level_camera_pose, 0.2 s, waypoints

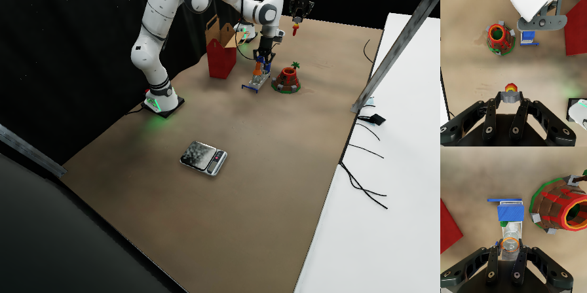R 222 650 1115, -13 97 -21, 85 0 -53, 44. L 452 473 1322, 0 100 0, -84 0 54, 49. Camera 771, -5 80 60, 100 6 0
R555663529487597479585500447044 L613618580500600500416500554049

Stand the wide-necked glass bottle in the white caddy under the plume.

R556663529487597479585500447058 L613618580500600500416500554008
